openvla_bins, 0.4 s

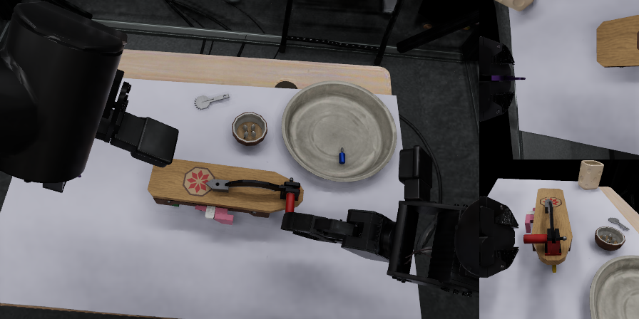R 88 107 634, -69 0 73, 67 37 64, 0. L -269 15 583, -43 38 82, -14 87 -48, 7. Camera 759, 0 -41 -91

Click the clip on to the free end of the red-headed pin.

128 128 128 128 128 128 0 136 120 115 126 132 152 0
